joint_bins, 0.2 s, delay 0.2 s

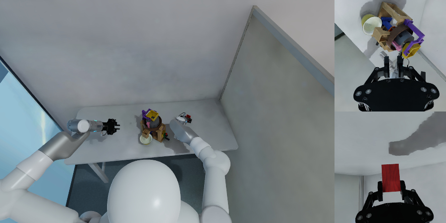R joints 77 14 -90 -41 -62 -11 56, 723 -237 87, 67 -34 -66, 47 88 1, 32. L joints -136 58 132 -97 137 -8 46, 518 215 289, 46 -46 -76, 84 -6 54, 13. Camera -57 -51 1142, 63 -3 -78, -3 -100 1

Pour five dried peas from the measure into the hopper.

138 135 146 109 150 124 145 0 128 128 128 128 128 128 128 42
